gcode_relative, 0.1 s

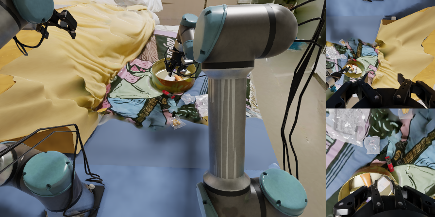R 669 -2 101, 18 19 -96, -43 90 10, 40. L 372 368 423, 48 -1 -88, -2 100 -2, 88. Camera -288 -29 735, 73 6 -68, 9 -100 0

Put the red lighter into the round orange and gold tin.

T1 G91 G1 X-8.9 Y0.8 Z-0.1 A-0.3 B-1.1 C3.2 S40.5
